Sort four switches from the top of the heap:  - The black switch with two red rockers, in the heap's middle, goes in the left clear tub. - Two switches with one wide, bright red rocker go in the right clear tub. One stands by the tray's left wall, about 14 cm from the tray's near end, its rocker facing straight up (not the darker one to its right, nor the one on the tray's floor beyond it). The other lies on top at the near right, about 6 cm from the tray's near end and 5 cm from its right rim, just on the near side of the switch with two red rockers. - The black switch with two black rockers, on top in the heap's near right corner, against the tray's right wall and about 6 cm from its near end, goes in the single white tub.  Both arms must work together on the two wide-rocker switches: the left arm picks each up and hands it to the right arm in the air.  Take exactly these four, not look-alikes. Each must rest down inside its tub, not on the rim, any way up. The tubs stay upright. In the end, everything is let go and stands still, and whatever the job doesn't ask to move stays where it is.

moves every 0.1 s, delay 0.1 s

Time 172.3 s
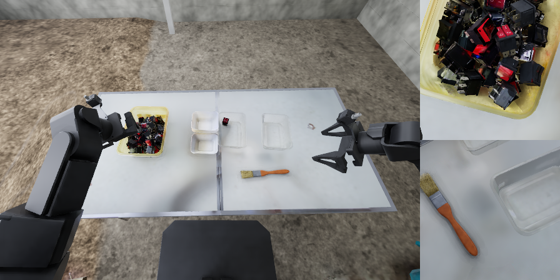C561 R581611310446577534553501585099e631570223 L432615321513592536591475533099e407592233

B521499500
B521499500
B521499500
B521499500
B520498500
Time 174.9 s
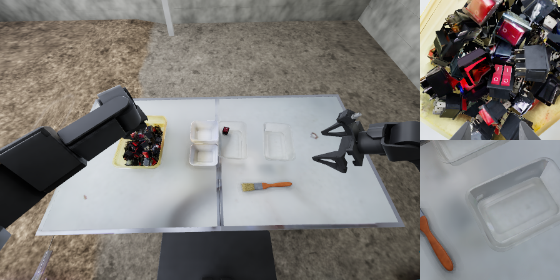C560 R575612309446577534554501584099e625571221 L431626327493600500577506563032e395570272

L505512500e503499504
L501508501
L501508501
L503509499
L505509498e502500502
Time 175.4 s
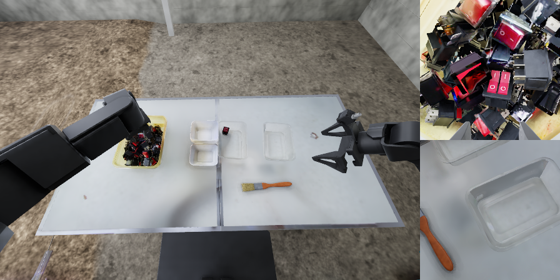C560 R575612309446577534554501584099e625571221 L431630327492600499577507563032e396570274

L507510497e502499503
L502505500
L502501502
L503502500
L503502499
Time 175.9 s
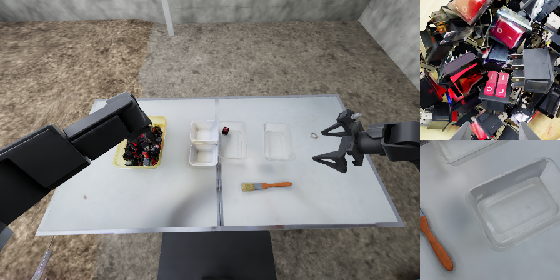C560 R575612309446577534554501584099e625571221 L432632327493600499577506563032e396570274

L503502499
L502502499
L502502500
L503501500
L503501500
L503500500
hold
